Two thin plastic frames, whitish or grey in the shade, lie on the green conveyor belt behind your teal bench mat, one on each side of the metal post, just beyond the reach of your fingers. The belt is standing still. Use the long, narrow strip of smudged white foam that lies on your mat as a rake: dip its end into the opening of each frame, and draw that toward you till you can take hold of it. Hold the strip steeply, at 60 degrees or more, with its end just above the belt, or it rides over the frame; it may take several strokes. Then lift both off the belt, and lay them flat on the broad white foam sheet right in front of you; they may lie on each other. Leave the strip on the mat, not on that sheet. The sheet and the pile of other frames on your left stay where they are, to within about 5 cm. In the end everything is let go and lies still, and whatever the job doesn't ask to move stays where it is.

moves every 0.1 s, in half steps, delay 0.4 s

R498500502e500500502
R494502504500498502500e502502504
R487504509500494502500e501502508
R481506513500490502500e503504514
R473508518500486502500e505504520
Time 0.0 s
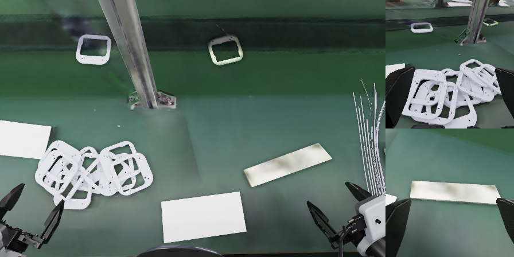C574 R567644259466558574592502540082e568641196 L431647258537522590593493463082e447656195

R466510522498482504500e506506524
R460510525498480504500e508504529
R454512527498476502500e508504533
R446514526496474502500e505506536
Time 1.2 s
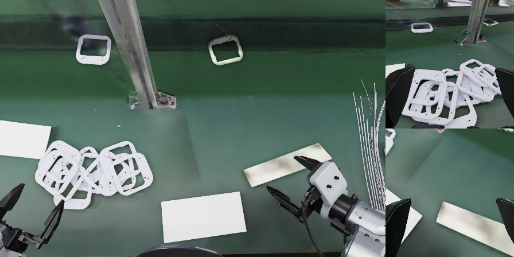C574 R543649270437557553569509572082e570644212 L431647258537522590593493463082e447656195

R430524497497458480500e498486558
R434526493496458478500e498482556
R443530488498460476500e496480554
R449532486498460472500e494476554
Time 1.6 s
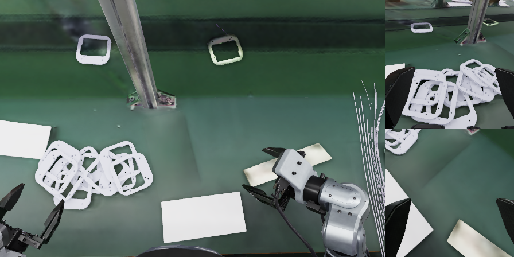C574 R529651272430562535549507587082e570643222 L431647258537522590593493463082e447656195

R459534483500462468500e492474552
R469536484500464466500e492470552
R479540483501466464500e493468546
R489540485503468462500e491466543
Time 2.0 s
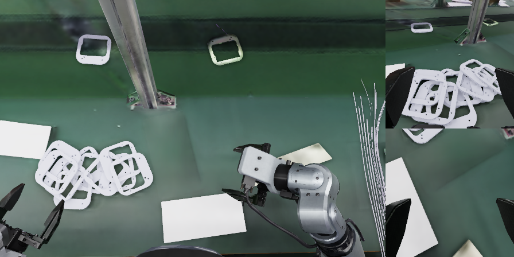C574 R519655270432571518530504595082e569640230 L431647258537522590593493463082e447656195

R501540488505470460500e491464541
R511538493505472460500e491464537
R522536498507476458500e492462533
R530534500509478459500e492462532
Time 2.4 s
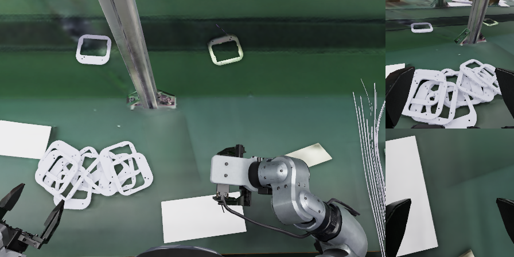C574 R513662267447585502505500600082e568635240 L431647258537522590593493463082e447656195

R538532505509480459500e492460528
R544528507509482459500e492460524
R549522511509484459500e492460522
R555516516511486461500e493460518
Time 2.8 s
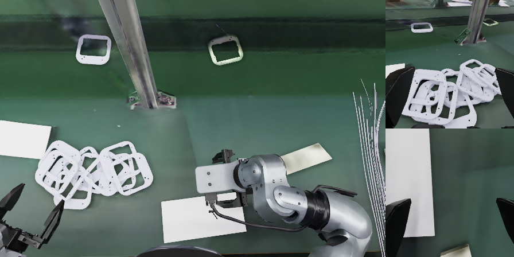C574 R515668265466594498490499599082e566629246 L431647258537522590593493463082e447656195

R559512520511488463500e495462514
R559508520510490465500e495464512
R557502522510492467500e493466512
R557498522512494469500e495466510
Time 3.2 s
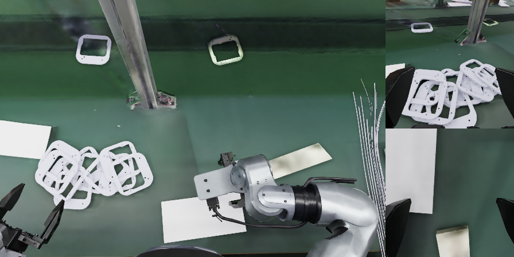C574 R523673265491600499477499597082e564622250 L431647258537522590593493463082e447656195

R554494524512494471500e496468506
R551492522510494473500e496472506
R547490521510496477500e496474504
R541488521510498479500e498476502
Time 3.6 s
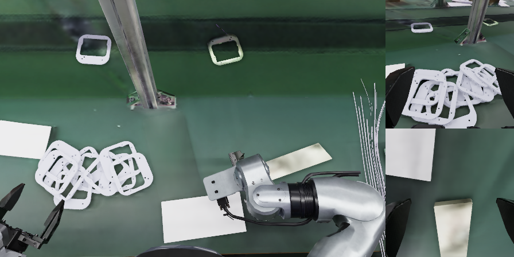C574 R534675268515599504471501596082e564616252 L431647258537522590593493463082e447656195

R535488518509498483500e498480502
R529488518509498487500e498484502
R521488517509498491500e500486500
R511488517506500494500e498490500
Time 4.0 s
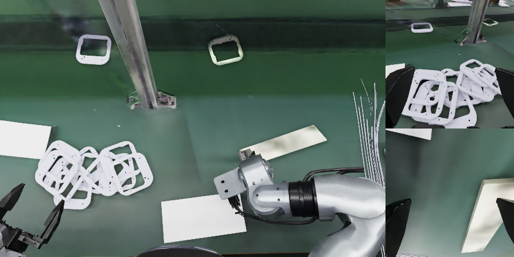C574 R543675270529595507468503595082e563612253 L431647258537522590593493463082e447656195

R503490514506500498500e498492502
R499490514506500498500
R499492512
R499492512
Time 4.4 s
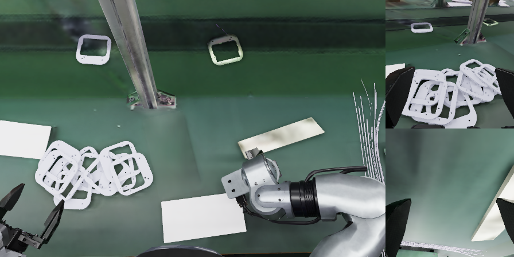C574 R547674270536593509467503594082e563610253 L431647258537522590593493463082e447656195

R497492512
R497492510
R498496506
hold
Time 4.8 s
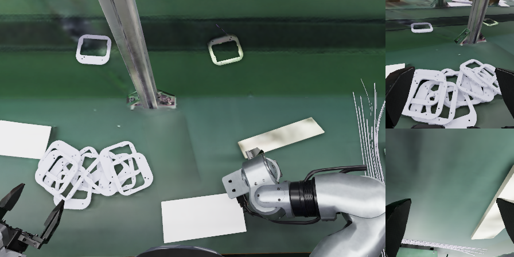C574 R547674271536593509467503594082e563609253 L431647258537522590593493463082e447656195

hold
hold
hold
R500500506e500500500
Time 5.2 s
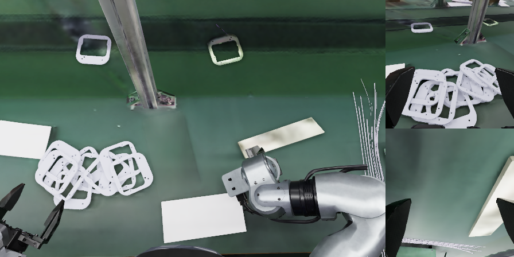C574 R547673272536593511467502594082e562609254 L431647258537522590593493463082e447656195

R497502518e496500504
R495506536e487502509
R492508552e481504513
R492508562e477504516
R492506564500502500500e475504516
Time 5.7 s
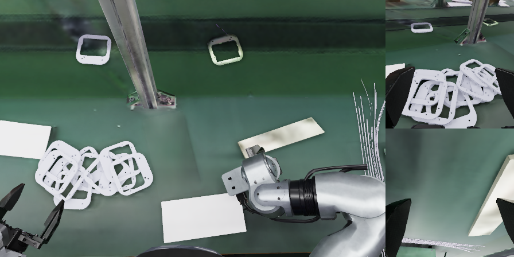C574 R547673273536592511467501594082e562609254 L431647258537522590593493463082e447656195

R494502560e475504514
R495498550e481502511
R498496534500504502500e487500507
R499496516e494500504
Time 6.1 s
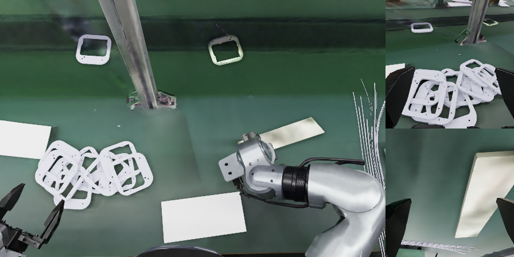C574 R545675281536592511467502594082e559609256 L431647258537522590593493463082e447656195

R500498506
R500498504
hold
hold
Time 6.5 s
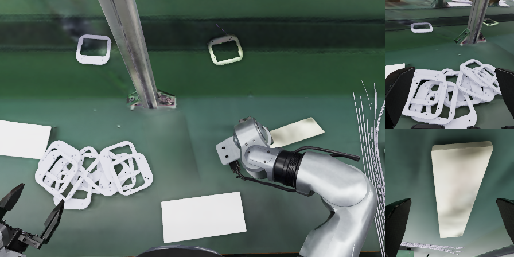C574 R544675289536593511468501595082e556610258 L431647258537522590593493463082e447656195

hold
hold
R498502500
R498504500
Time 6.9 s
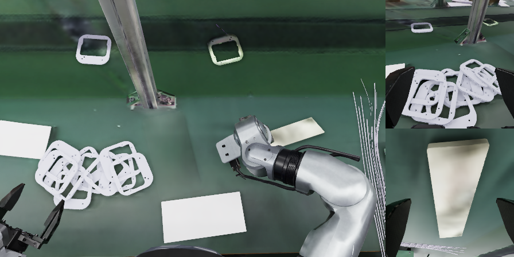C574 R545675290536593511469501595082e555610258 L431647258537522590593493463082e447656195

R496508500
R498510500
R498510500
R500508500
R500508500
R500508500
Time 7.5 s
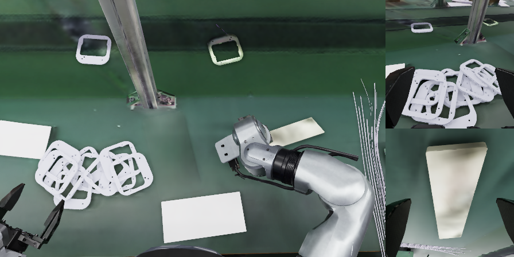C574 R544676289536593510468502595082e555610258 L431647258537522590593493463082e447656195

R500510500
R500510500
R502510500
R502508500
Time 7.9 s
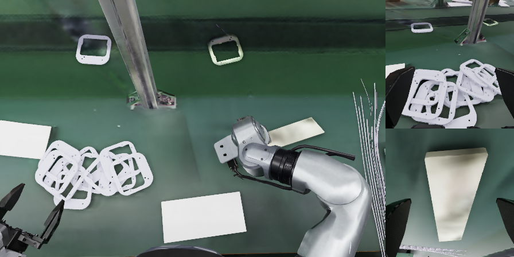C574 R544677290536593510469502595082e555611258 L431647258537522590593493463082e447656195

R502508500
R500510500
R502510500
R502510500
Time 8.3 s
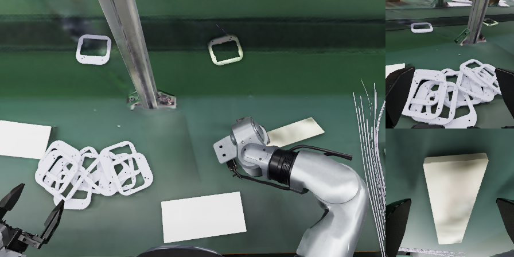C574 R543678290536593510469502595082e554612259 L431647258537522590593493463082e447656195

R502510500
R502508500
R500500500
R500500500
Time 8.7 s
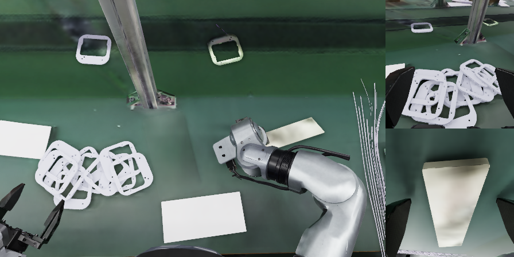C574 R543679290536593510469502595082e554613259 L431647258537522590593493463082e447656195

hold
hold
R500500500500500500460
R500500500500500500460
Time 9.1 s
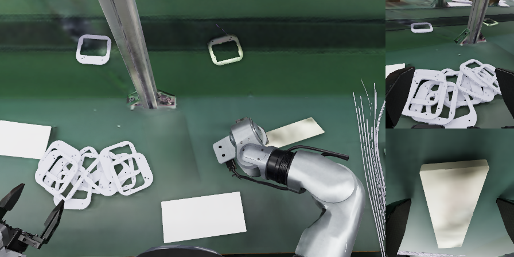C574 R543680290536593511469501595082e554614259 L431647258537522590593493463082e447656195

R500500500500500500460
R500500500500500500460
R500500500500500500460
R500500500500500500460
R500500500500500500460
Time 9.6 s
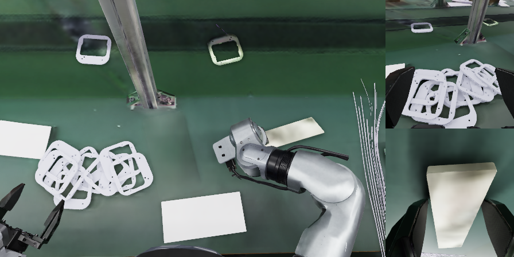C574 R543680290536593510469501595047e554614259 L431647258537522590593493463082e447656195

R500482500
R500464500
R500434500
R500414498
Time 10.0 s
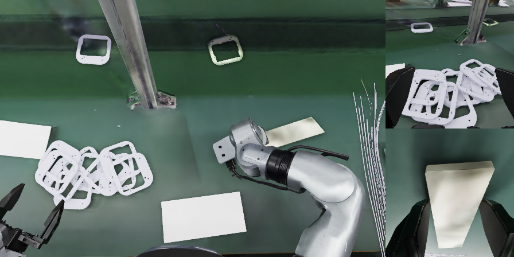C574 R543680290536593510469501595044e554613259 L431647258537522590593493463082e447656195

R498406496
R499406492
R499442492e501452488
R498478494e498474494
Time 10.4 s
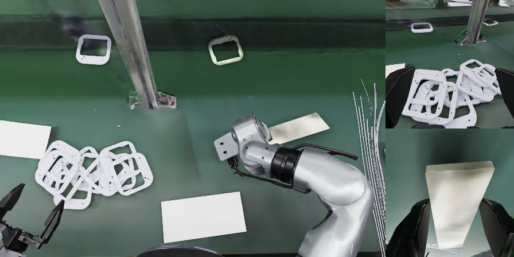C574 R543671291536592511469500595044e555608258 L431647258537522590593493463082e447656195

R503502492
R502504496
R502502498
hold
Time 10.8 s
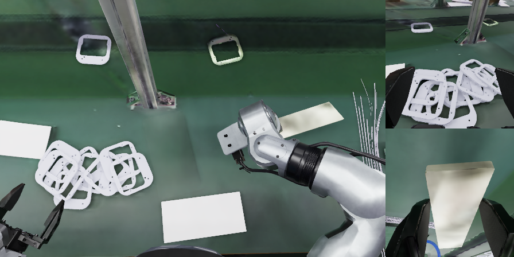C574 R543657291536593512469500595044e556599256 L431647258537522590593493463082e447656195

hold
hold
hold
R500500504502502506490e506500496
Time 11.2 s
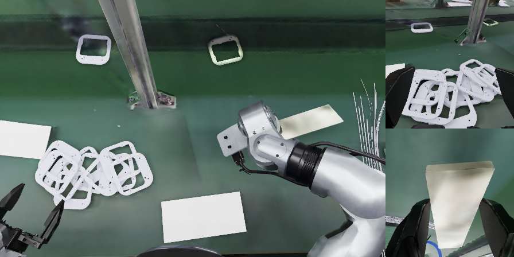C574 R543657290536593510469502595044e556598256 L431647258537522590593493463082e447656195

R497500516506510524490e521504487
R493492536514520551490e540506477
R492472560527528574490e555508464
R496442580542532587490e557506452
R509408595558534590490e556504446
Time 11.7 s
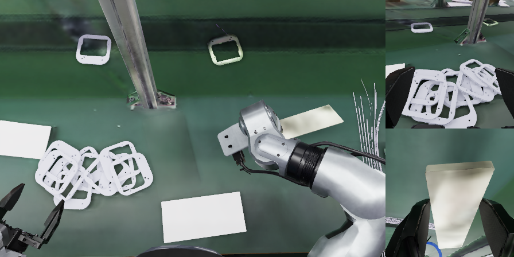C574 R543657291534594510470500595044e557598255 L431647258537522590593493463082e447656195

R523380596566534583490e548502445
R530374580563530569490e535500454
R524398554547520545490e520498469
R508440527526508524490e509498485
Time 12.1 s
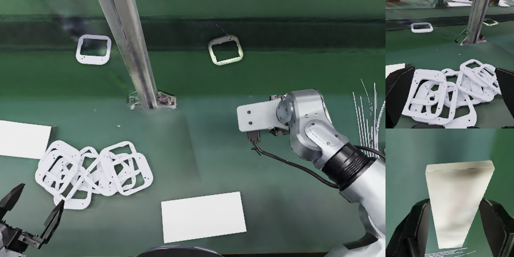C574 R546652301497597525495474597044e566599249 L431647258537522590593493463082e447656195

R497474510509500511490
R496492504
R498496502
R494498500
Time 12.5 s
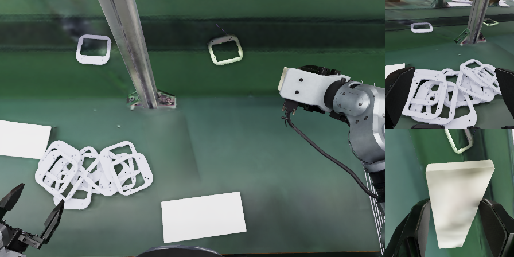C574 R552635313473577557525448582044e572599241 L431647258537522590593493463082e447656195

R494498500
R494498500
R496498500
hold
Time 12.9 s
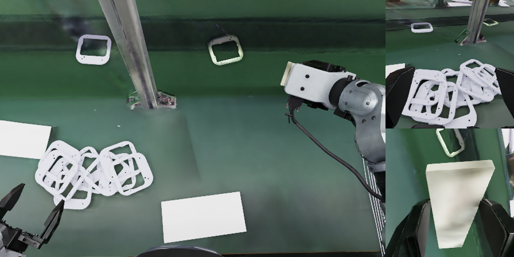C574 R552633314471575559527447580044e572599240 L431647258537522590593493463082e447656195

hold
R492500505504500504490e500502502
R471496520509500517490e495508510
R441488538516502535490e490518523
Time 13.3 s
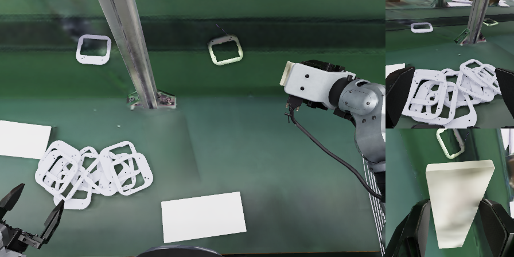C574 R552633314471575559527447580044e572599241 L431647258537522590593493463082e447656195

R418478556520506558490e484530533
R413466570525514576490e479540539
R422454579526526590490e475550538
R450452583521540600490e474558534
R482462583513552605490e470562530
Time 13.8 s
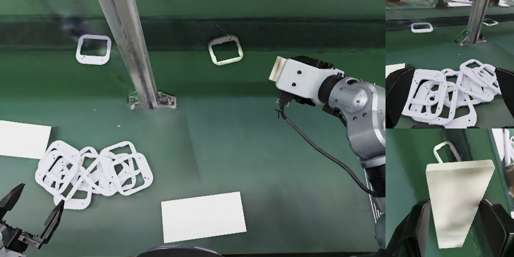C574 R544633318461567563534447578044e571602243 L431647258537522590593493463082e447656195

R519480577505562603490e470562522
R548504565495566594490e471558514
R561524548488564579490e475550508
R560532532488552563490e482538505
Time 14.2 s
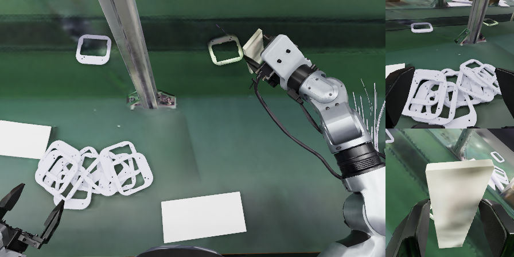C574 R530630333446529579575473561044e566613250 L431647258537522590593493463082e447656195

R541522519491534539490e488522501
R521506510497518518490e494508502
R506496502500506506490
R498494500
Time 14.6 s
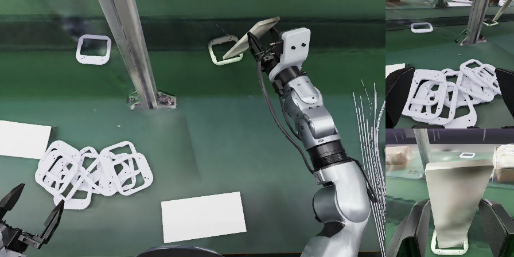C574 R537635342468513594594516530044e561622253 L431647258537522590593493463082e447656195

R494494500
R494492500
R494494500
R494494500
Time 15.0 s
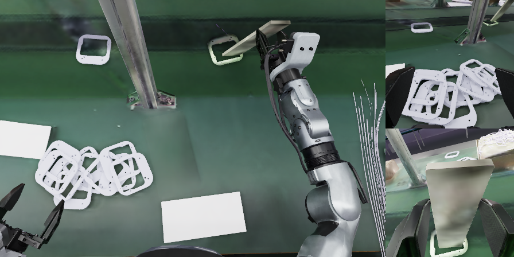C574 R542638343478513597594529518044e560625253 L431647258537522590593493463082e447656195

R498494500
R498496500
hold
hold
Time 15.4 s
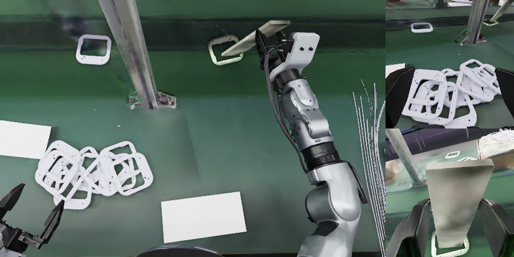C574 R542637343478513597594529518044e560625253 L431647258537522590593493463082e447656195

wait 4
R500500502
R500502506500498500490
R499506508500496500490
R495510508
R496512506500494498490
R496508504
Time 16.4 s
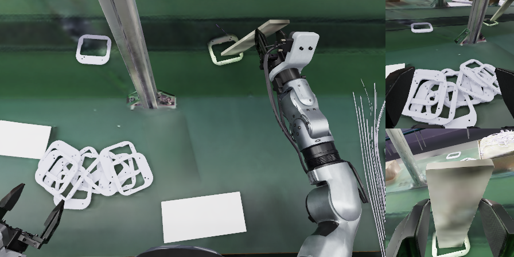C574 R541637344477512597594529519044e560625253 L431647258537522590593493463082e447656195

R498508504
R494510504498496500490
R494512504
R496512504498496500490
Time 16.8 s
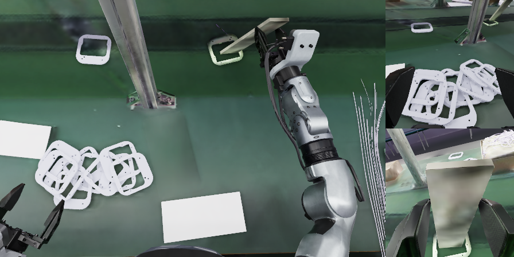C574 R541637345475512596593529521044e558625254 L431647258537522590593493463082e447656195

R496514504
R494514504
R496514502500496498490
R496510500
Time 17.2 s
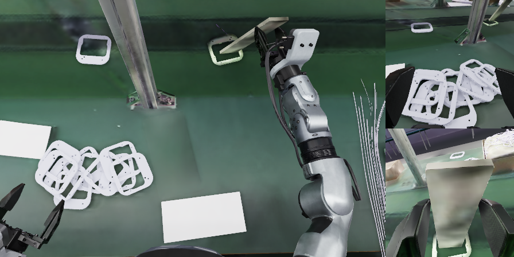C574 R541638346473512596593530522044e556625255 L431647258537522590593493463082e447656195

R496510500
R494512500
R496514500
R494512500
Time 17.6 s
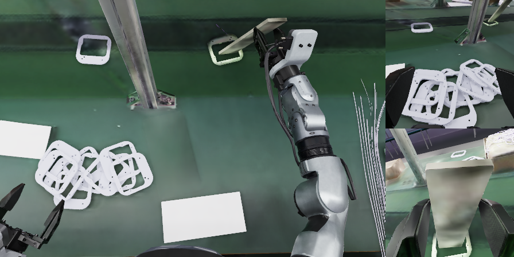C574 R541639346472512595593530524044e555625256 L431647258537522590593493463082e447656195

R494514500
R494514500
R494516500
R494516498
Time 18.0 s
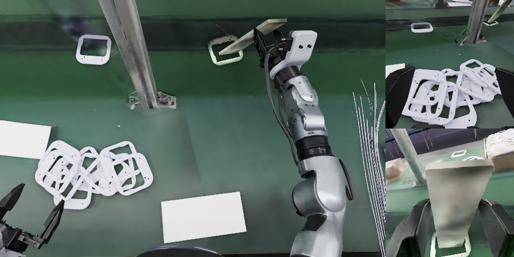C574 R541640346472511595592530524044e554625256 L431647258537522590593493463082e447656195

R494514498
R496516498
R496520498
R496520498
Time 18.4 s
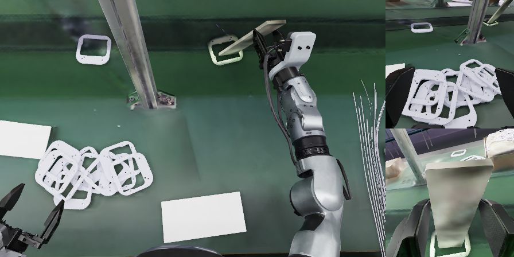C574 R541641346472511595592530524044e553626256 L431647258537522590593493463082e447656195

R496520498
R496522498
R496524498
R500500500500500500490
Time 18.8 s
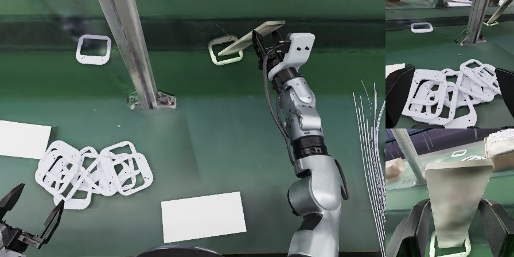C574 R541642346471510595592530524044e553626257 L431647258537522590593493463082e447656195

hold
R498504500
R498506500
R500506498
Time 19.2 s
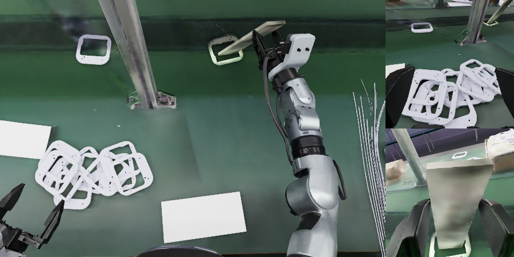C574 R541642347471509595592530525044e552626257 L431647258537522590593493463082e447656195

R494504498
R494506498
R500510498
R500508498
